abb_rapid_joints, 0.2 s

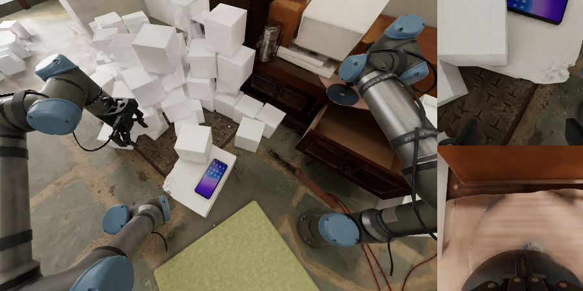R joints -84 -96 -82 -77 78 40, 617 -580 369, 28 -20 -94, -59 -81 0, 1. L joints -73 -62 -100 -113 77 116, 294 337 392, -4 -26 -97, -99 15 0, 87. Camera -21 2 923, 47 4 -88, 4 -100 -3
T_ROB_R: MoveAbsJ [-84.3,-96.1,-82.5,-76.5,78.5,40.0], vmax, fine, tool0;
T_ROB_R: g_MoveTo 0.7;
T_ROB_L: MoveAbsJ [-73.1,-62.3,-99.8,-113.3,77.3,115.7], vmax, fine, tool0;
T_ROB_L: g_MoveTo 87.1;

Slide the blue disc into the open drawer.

T_ROB_R: MoveAbsJ [-84.4,-94.2,-84.6,-76.5,78.5,39.9], vmax, fine, tool0;
T_ROB_R: g_MoveTo 0.4;
T_ROB_L: g_MoveTo 87.6;
